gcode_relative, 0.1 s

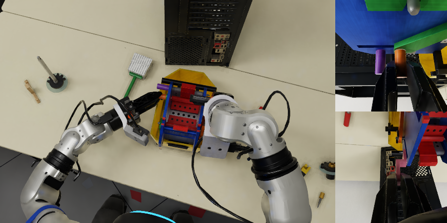R 353 -49 258, 50 11 -86, -17 99 3, 4. L 367 85 156, 74 -68 0, 0 0 -100, 12. Camera 81 -28 942, 31 10 -95, 30 -96 0

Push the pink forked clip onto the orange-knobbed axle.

T1 G91 G1 X4.2 Y1.0 Z-4.3 A-0.2 B0.2 C-0.4 S0.0
T2 G91 G1 X0.0 Y0.0 Z0.0 A0.0 B0.0 C0.0 S0.0
